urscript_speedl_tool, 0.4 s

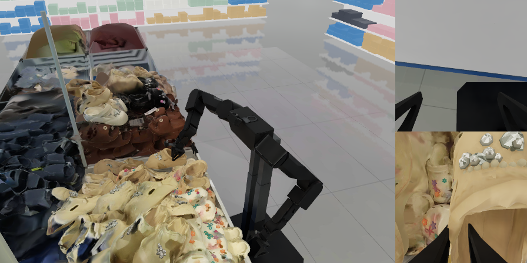R -159 1236 1568, -43 88 -19, -27 7 96, 22. L 300 1478 1061, -66 70 -28, -39 0 92, 99. Base. Camera 2191, 0 55 84, 100 0 0

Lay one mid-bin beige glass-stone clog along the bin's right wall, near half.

speedl(in_tool([-0.045, 0.027, 0.092, 0.00, 0.00, 0.01]), a=5) # right
rq_move(255) # right
speedl(in_tool([0.000, 0.000, 0.000, 0.00, 0.00, 0.00]), a=5) # left
rq_move(2) # left
set_base([0.000, 0.000, 0.000])
